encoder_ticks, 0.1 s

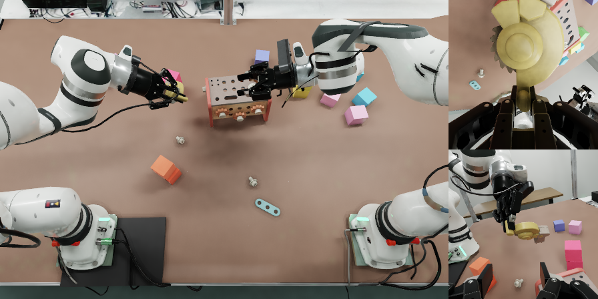R joints 3 4 34 -132 103 129 -123, 402 -21 309, -2 95 -30, 98 -4 -19, 64. L joints 6 -20 -34 -147 -78 126 -25, 372 172 285, 0 -77 -64, 77 -41 49, 18. Camera -87 27 1040, 35 0 -94, 0 -100 0
2082,2091,2437,551,3216,3519,651,64,2111,1825,1666,376,1165,3479,1758,18

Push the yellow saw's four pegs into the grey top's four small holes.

2082,2091,2437,551,3216,3519,651,64,2094,1847,1659,401,1115,3462,1746,0
